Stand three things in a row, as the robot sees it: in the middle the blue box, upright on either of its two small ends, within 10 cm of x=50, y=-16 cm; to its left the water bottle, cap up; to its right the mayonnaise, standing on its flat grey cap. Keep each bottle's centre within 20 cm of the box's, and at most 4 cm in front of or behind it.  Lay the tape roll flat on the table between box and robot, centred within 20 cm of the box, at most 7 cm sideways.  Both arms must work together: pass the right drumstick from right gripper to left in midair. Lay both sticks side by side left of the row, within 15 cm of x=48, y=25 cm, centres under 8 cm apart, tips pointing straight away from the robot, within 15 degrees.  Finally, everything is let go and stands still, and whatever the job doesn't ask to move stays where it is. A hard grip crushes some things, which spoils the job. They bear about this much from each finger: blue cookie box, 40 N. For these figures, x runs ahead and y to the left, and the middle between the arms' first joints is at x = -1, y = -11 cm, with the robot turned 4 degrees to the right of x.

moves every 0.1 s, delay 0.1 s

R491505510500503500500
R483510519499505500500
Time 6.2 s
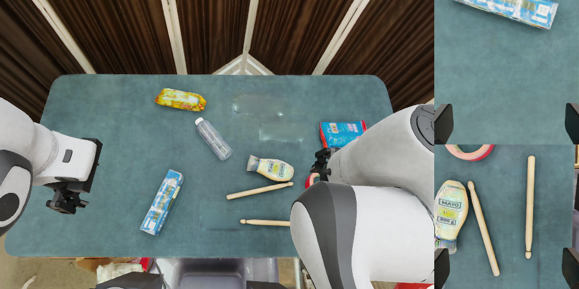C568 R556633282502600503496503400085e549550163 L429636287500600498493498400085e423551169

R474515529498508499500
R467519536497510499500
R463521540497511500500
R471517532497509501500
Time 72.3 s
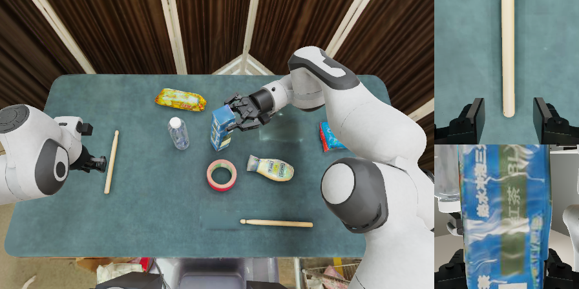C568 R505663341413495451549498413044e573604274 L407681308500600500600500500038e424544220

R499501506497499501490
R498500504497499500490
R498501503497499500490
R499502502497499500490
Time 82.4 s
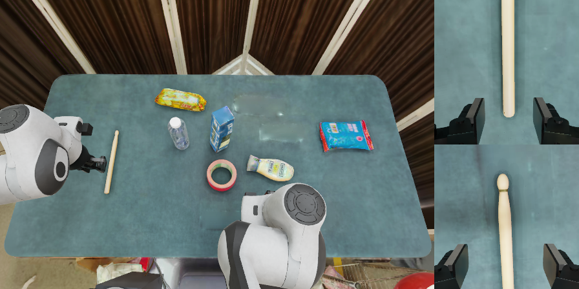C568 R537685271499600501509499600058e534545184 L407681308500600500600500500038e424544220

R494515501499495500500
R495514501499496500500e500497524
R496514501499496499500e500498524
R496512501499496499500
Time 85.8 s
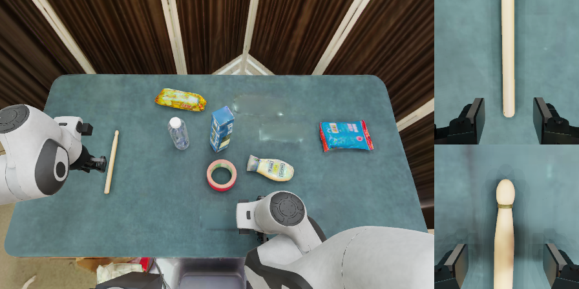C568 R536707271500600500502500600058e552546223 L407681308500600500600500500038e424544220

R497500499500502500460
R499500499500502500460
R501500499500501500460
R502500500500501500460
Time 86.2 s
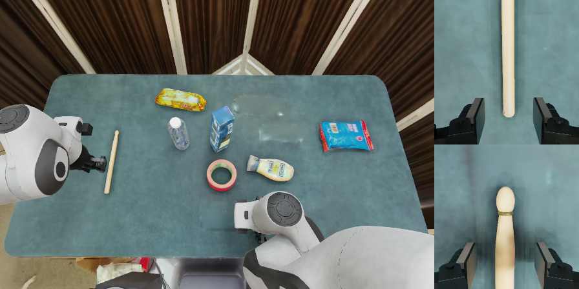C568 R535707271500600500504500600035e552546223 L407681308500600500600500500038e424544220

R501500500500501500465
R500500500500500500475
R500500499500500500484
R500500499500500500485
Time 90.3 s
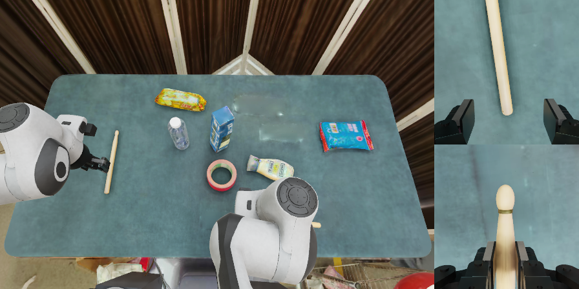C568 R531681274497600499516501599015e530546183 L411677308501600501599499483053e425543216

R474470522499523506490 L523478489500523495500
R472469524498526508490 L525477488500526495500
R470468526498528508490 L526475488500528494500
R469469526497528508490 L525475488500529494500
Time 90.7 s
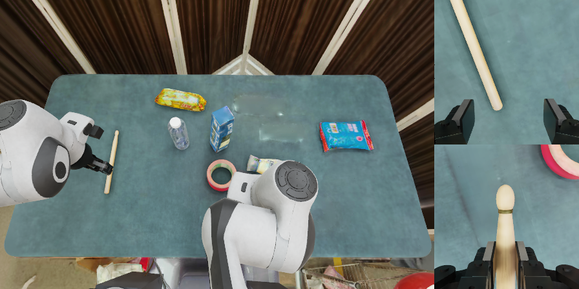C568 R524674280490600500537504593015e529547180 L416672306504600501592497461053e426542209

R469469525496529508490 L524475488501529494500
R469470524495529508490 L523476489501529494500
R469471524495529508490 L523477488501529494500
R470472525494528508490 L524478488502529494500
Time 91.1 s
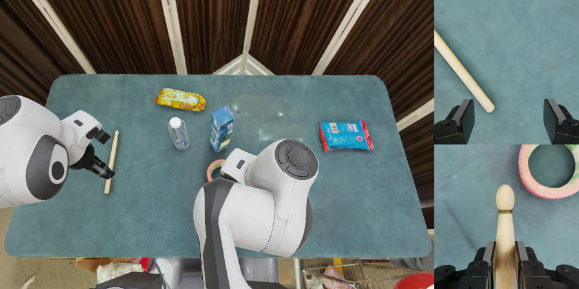C568 R516665286483599500559510580015e528547181 L422665304507600501578495437053e426542201

R469473525494528509490 L524478489502529493500
R469473525493528509490 L524478489502529493500
R468473526492528509490 L523478489502529493500
R468473526491528509490 L523478489503529493500
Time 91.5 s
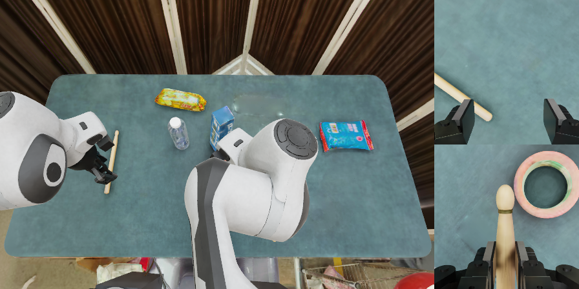C568 R508657292476597501577518561015e527547183 L428659302511599501557494418053e425543195

R467472527491528510490 L523478489503529493500
R467472528490528510490 L523478490503529493500
R467471528490527510490 L522478490503529494500
R466470529489527510490 L522478490504529494500
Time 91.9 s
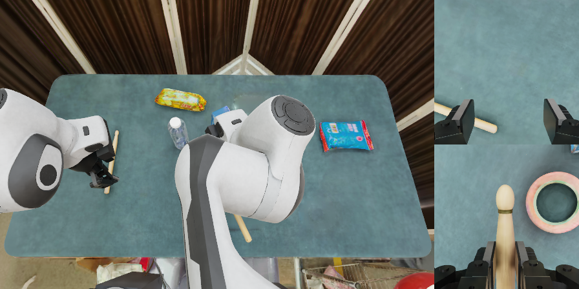C568 R500649299469595501588528538015e527547187 L433654300515599501532496405053e423544190

R464469530489527510490e515493529 L522478491504529493500
R464468531488526509490e517493531 L522478491504528493500
R463467531488525509490 L521479491504527493500
R470474526490520508490 L517482493503521494500
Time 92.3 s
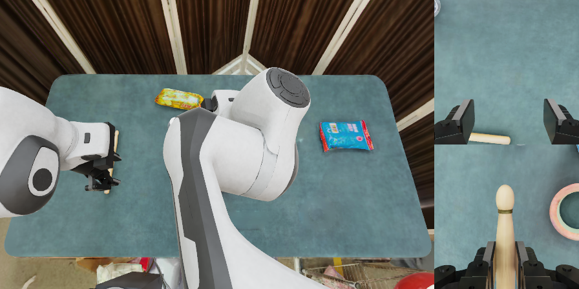C568 R491641306462593501592537513015e529545192 L438649298518598501506500400053e421545185

R481483518492513505490 L518482493503522494500
R490492511494508503490 L519480493503524494500
R496497507496505502490 L521478493504526494500
R498498505497503501490 L523476493505528493500
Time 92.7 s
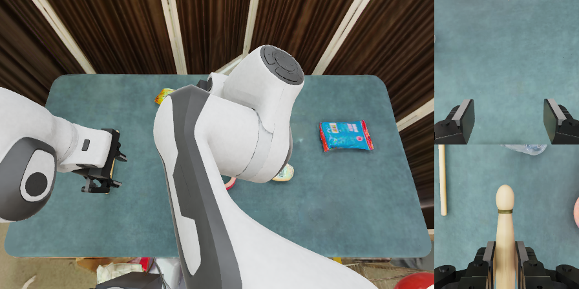C568 R486637309458591501591542503015e531545196 L443645296521598501484505401053e418546181

R499498505498503501490 L523475493505528493500
R499498505498503500490 L523475492505529493500
R499498504 L523475492506529494500
R500499503 L523474493506529494500
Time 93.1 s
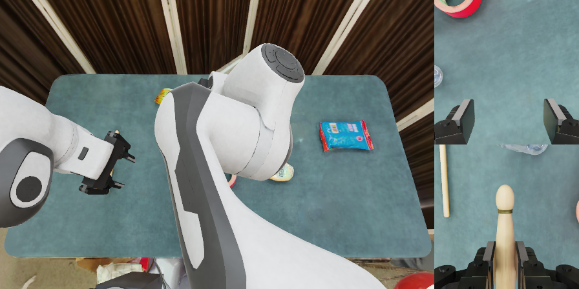C568 R486636310457590501590543501015e532545197 L448640294525597502459512410053e414548179

L523474492506529494500
L523474492506529493500
L523474492506528493500
L523474492507528493500
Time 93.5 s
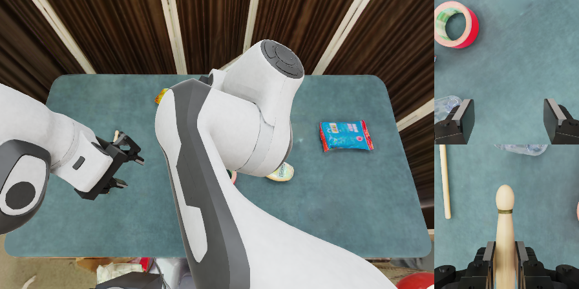C568 R486636311458591500591542500015e532544198 L453635293528596502439520423053e411549177

L523474492507529494500
L524474491507529494500
L524473491507529494500
L524473491508528494500
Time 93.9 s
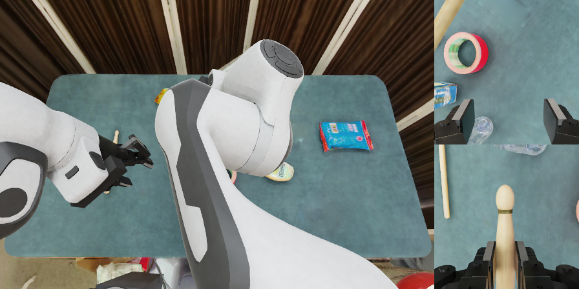C568 R486636311458591500591542500015e532544198 L460628291533594502421529447053e405551175

L525472491508528494500
L526472490508528494500
L526473490507527494500
L524476491507525494500
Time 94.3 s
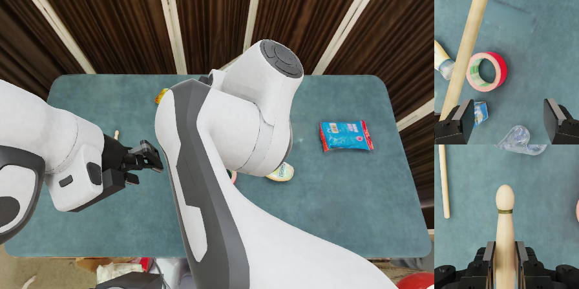C568 R486636311458591500591542500015e532544198 L467622288537593503411536472053e401553175

L520479492505521495500
L518486493504517496500
L515492495502513497500
L514496496501511497500
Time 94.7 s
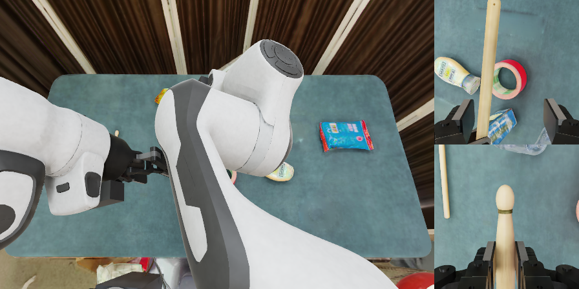C568 R486636311458591500591542500015e532544198 L472618287539592503409539489053e398553176

L513498497501509497500
L513500498501508497500
L513501499501508497500
L512502500501507497500
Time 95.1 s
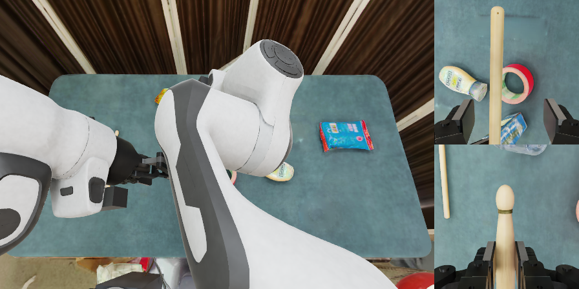C568 R486636311458591500591542500015e532544198 L475618285540592502408540495053e397553176

L510502501500505497500
L508502501500504497500
L506501502500503497500
L505501502500503498500
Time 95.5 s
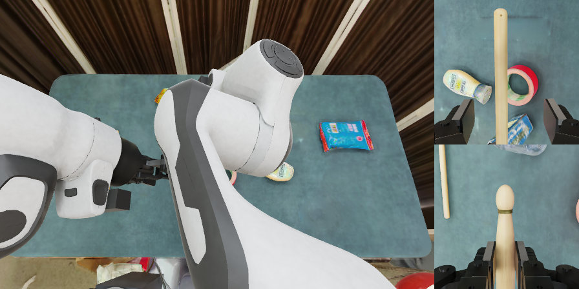C568 R486636311458591500591542500015e532544198 L476619285540591501409540498053e397553177

L505501501499503498500
L505501501499502498500
L504501501
L503500502
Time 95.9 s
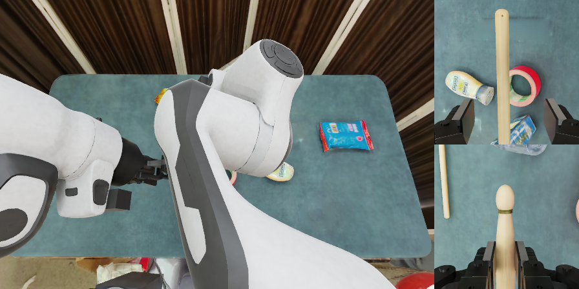C568 R486636311458591500591542500015e532544198 L477619285542591500409542499053e397553178

L502499502
L501498501
L500498501
L500498501
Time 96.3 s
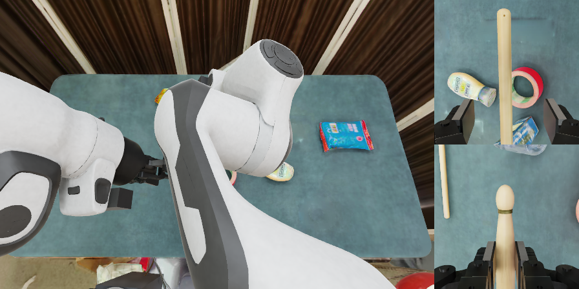C568 R486636311458591500591542500015e532544198 L477619285542591500409542500053e397553178

L500498501
L500498501
hold
hold
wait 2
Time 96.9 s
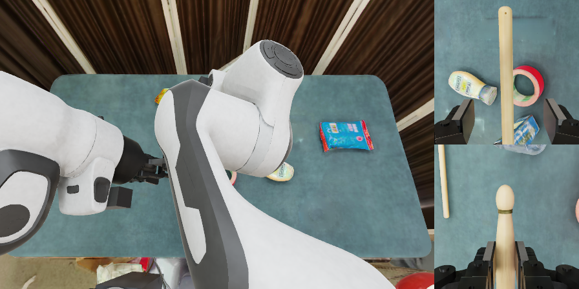C568 R486636311458591500591542500015e532544198 L477619286542591500409542500053e397553179

hold
L503506499
L507511499
L512521499
L515529499
L512526498
L511527497500499500500
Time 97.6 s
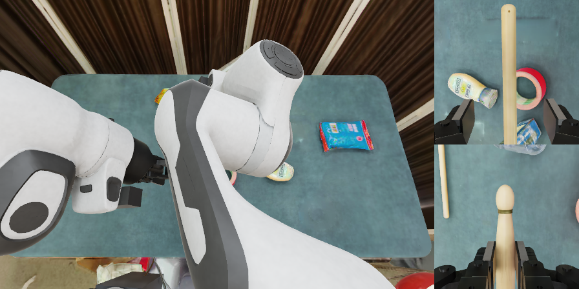C568 R486636311458591500591542500015e532544198 L481624286542591499409542499053e398551182

L510525498
L509524498
L507518498
L506516497
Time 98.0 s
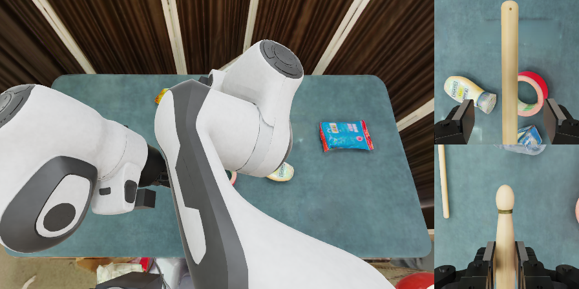C568 R486636311458591500591542500015e532544198 L483630286542591498409542498053e399550184

L505514498
L505514497
L505514497
L505513497
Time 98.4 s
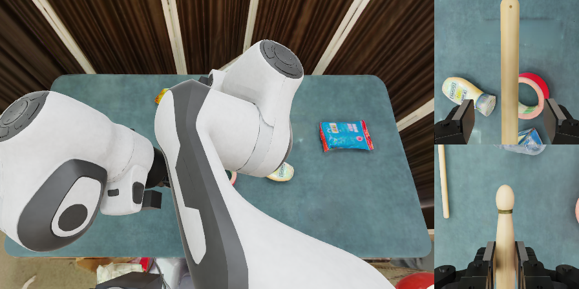C568 R486636311458591500591542500015e532544198 L485633286542591498409542498053e400549186

L504513497
L504513497
L504511497
L503509497
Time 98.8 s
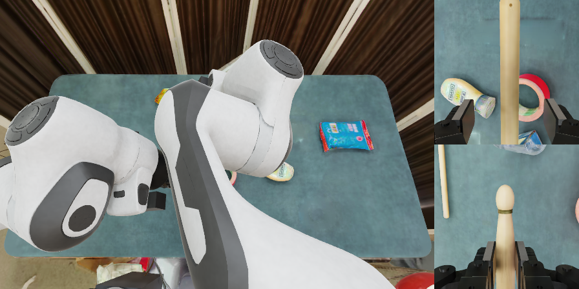C568 R486636311458591500591542500015e532544198 L486635286542591498409542498053e401549187

L502507497
L501505497
L501504497
L500504497502500500460
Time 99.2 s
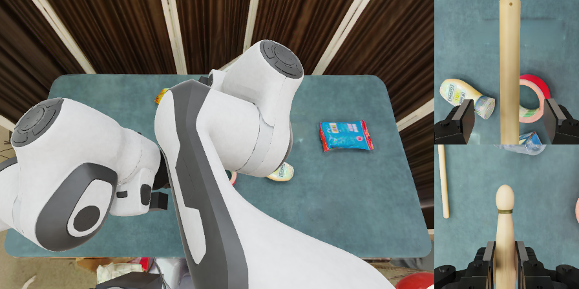C568 R486636311458591500591542500015e532544198 L486636286542591499409542498053e401548188

L500504497502500500460
L499502497501500500460
L499500498501500500460
L498498499500500500470
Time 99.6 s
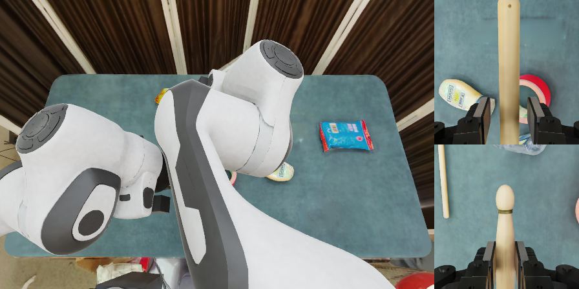C568 R486636311458591500591542500015e532544198 L487638285542591499409542499020e401548187

L498498500500500499480
L498498500500500500486
L498498500500500500486
L498498500500500500486
L498498500
L498498500
L498499500
L498499500
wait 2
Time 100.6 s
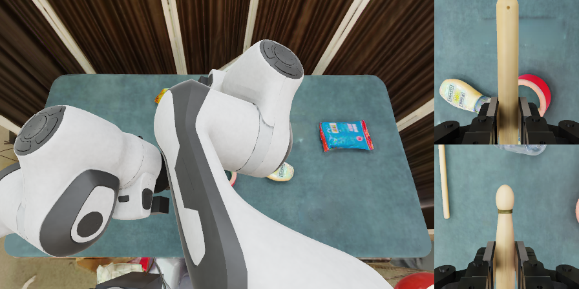C568 R486636311458591500591542500015e532545197 L486637285542591500409542499014e401548187

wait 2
R501501500500499500535
R501501500500499500535
R501501500500499500535
R501500501500499500526
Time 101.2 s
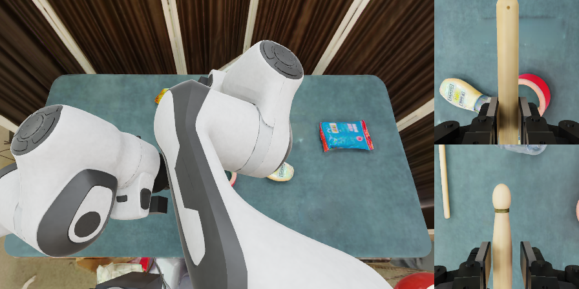C568 R486637310458591500591542500033e532544197 L486636286543590500410543498014e401549186

R500499501500499500517 L503502499
R500499501500499500508 L503504499
L503504499
L503503500
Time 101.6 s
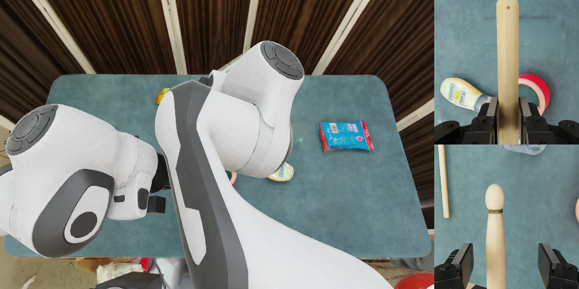C568 R486637310458591500591542500050e532544197 L486636285543590500410543499014e401549186

L503503500
L503503500
L503502501
L502500501
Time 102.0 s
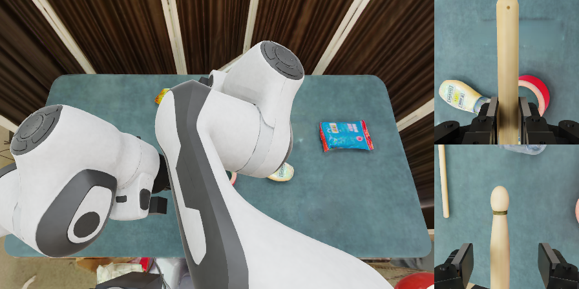C568 R486637310458591500591542501050e532544197 L486637285542591499409542499014e401549186

L501499502
R505486501 L501498503
R511474501 L500498503
R520464500499503500500 L500498503
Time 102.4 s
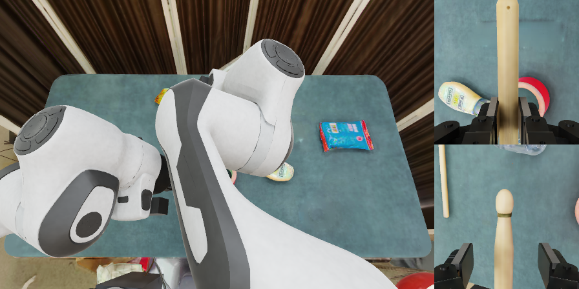C568 R487635311458591499591542501050e532544197 L486637285542591499409542499014e401549187

R527458499498507500500 L500498503
R528460497497508499500 L500499502
R534476495495514498535 L491506505500499501490
R539491494493518498535 L482514508500499502490
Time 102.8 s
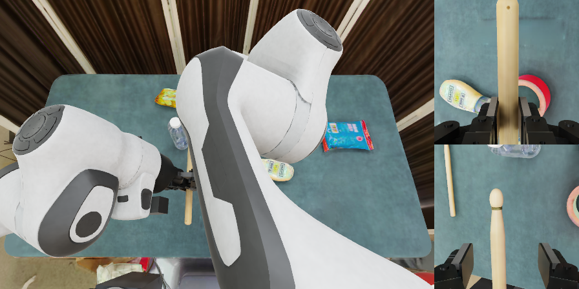C568 R495624312456590500590544495053e532545195 L486637285542591499409542499014e401548187

R534502494493517498532 L480517509
R532510493493518498523 L471524512500500504490
R529515492493518498513 L464529513501501506490
R529517491493519498500 L458533514501501507490
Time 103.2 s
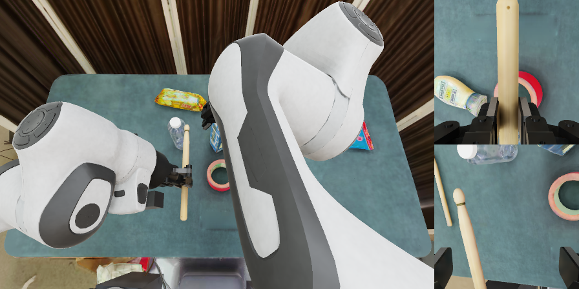C568 R506625313456590501588543478085e532545194 L481641289540592499408540497014e403548189

R521513492495515498500 L466527510501501506490
R521514493495515498500e497501492 L466527510501501506490
R521515494495517498500e497501493 L464528511501502506490
R524517496494519497500 L459531513501502507490
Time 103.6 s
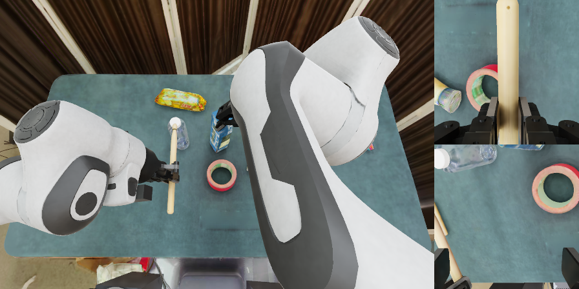C568 R513629312456590500584541464085e532545195 L472648293535594500406535498014e405546192

R518514496496515497500 L466525510500501505490
R519516497496515498500 L465527510500501506490
R520517498496516498500 L464527511500502507490
R523520499495519498500 L460530513501502508490
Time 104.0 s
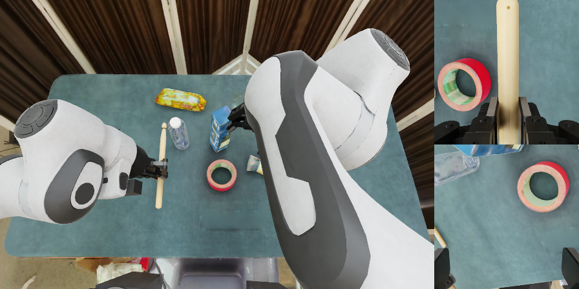C568 R518632311457590501579538452085e532544195 L463655297530595500405530498014e408545196

R518516499496515498500 L467524510500502506490
R518517499496516499500 L466525511500501506490
R519518500495517499500 L464526512500502507490
R521520500494519499500 L459529515500502508490
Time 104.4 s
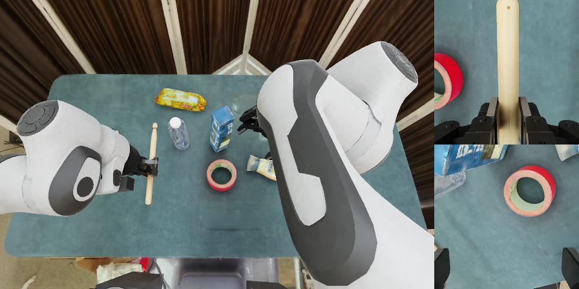C568 R524637311458591502572535440085e533544196 L455662300525597500403525498014e411544200

R517516500496515499500 L466523512500502507490
R517517500496515499500 L465524513500502507490
R518519500495516499500 L464525514500502507490
R520521500494519499500 L459529516500502508490
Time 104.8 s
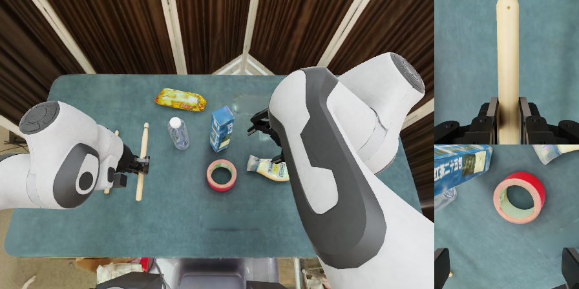C568 R530641311458591503563532430085e534544198 L446669304519598501402519498014e415543206

R516517500495515499500 L466523513499501507490
R516518500495516499500 L465525513499501507490
R517519500495517499500 L464527514499502507490
R520522500494518499500 L459530516499502508490
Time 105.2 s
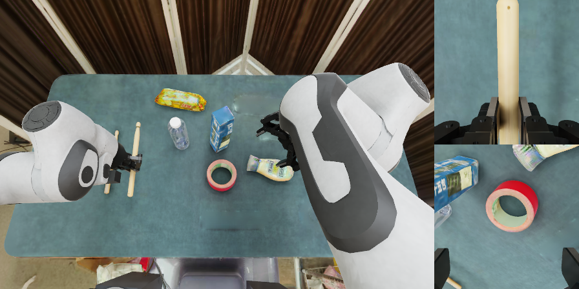C568 R535645311458590504553529420085e535544200 L438675308514599501401514498014e419543214

R516518499495515499500 L466525512499502507490
R516520500495515499500 L467528512499502507490
R517521500495516499500 L468531512499502506490
R520523500494518498500 L465536513499501506490
